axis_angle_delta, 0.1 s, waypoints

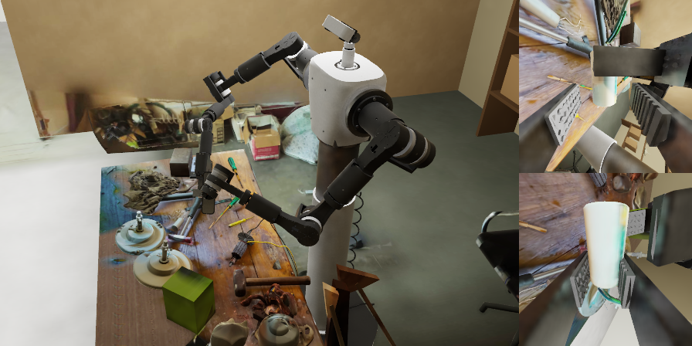R 561 -25 165, 33 72 -62, 25 56 79, 24. L 540 6 183, -16 -78 -61, -24 -57 79, 49. Camera 871 1473 1297, -28 -78 -56, -94 34 0

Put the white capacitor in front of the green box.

right position: -0.1 -0.1 -0.1; rotation: -0.96 0.26 -0.05 0.5; gripper: 0.0
left position: -0.4 -1.2 -1.0; rotation: -0.26 -0.84 -0.47 0.4; gripper: 4.8
